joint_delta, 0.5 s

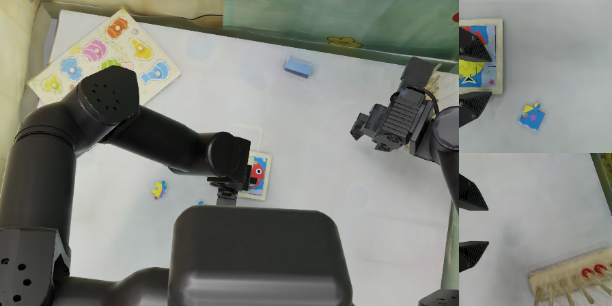R joints -19 -36 31 -83 -115 49 -71, 365 -251 122, 0 0 -100, -34 -94 0, 41. L joints -65 12 -132 -82 -31 3 -44, 240 33 24, 0 0 -100, 4 100 0, 40. Camera 107 19 1331, 15 2 -99, 13 -99 0

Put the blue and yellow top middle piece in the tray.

R500500500500500500500501 L446661456353365455518501
